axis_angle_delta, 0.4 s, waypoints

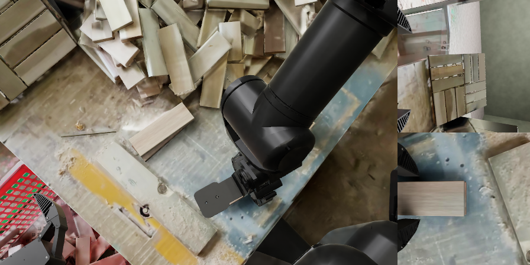R 220 -133 26, 0 0 -100, 97 -24 0, 60. L 473 221 175, 95 -17 -25, -17 -99 0, 94. Camera 221 12 825, 18 -17 -97, -69 -73 0

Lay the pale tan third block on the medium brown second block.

right position: 0.4 0.1 1.5; rotation: 0.83 0.33 0.45 0.1; gripper: 6.0
